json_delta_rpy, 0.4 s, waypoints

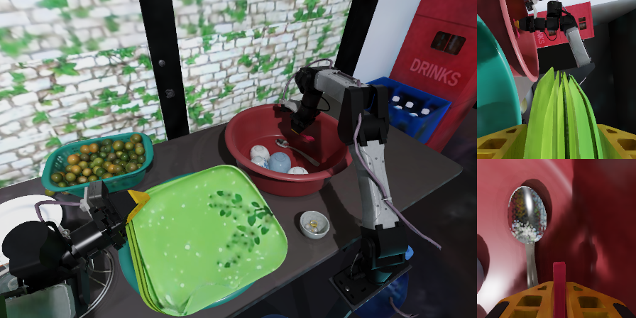R 495 -462 87, 21 -3 -98, 26 -96 8, 7. L 283 128 238, 21 -98 6, -17 2 99, 46. Camera -87 117 651, 65 -36 -67, -48 -88 0

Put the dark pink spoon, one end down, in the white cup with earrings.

{"right": {"position": {"x": -6.0, "y": 4.1, "z": 98.9}, "rotation": {"roll": 1.6, "pitch": -10.8, "yaw": -0.6}, "grip": 0.02}, "left": {"position": {"x": 0.1, "y": 0.1, "z": 0.0}, "grip": 0.02}}
